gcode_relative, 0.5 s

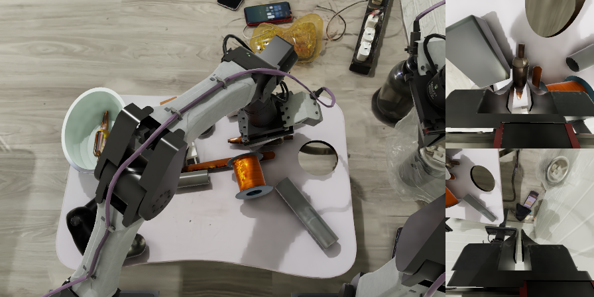R 270 -332 193, 7 1 -100, 12 -99 0, 6. L 346 -63 17, -7 -26 -96, -99 -10 10, 27. Camera -8 -36 833, 38 5 -92, 1 -100 -5

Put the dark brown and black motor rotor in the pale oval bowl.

T2 G91 G1 X2.2 Y5.5 Z52.2 A0.0 B-0.3 C7.1 S0.0
